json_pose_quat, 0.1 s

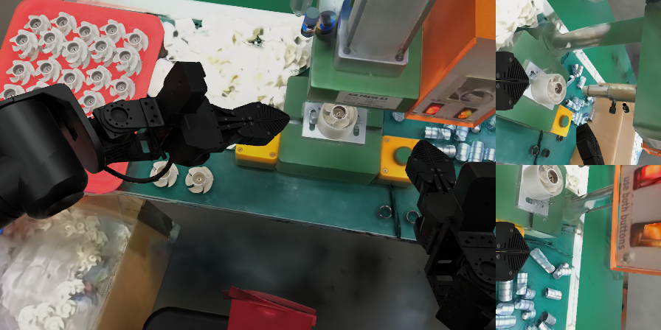R 426 -172 112, 82 12 -56, 14 -99 0, 0. L 433 45 120, 43 -76 -49, -87 -49 0, 0. Camera 157 41 770, 30 5 -95, 17 -98 0
{"right": {"position": [0.426, -0.172, 0.112], "rotation": [0.032, -0.881, -0.064, -0.467], "gripper": 0.000}, "left": {"position": [0.433, 0.045, 0.120], "rotation": [0.253, 0.745, -0.436, 0.436], "gripper": 0.000}}

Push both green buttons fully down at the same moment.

{"right": {"position": [0.433, -0.161, 0.097], "rotation": [0.033, -0.881, -0.064, -0.468]}, "left": {"position": [0.428, 0.073, 0.097], "rotation": [0.252, 0.749, -0.434, 0.433]}}
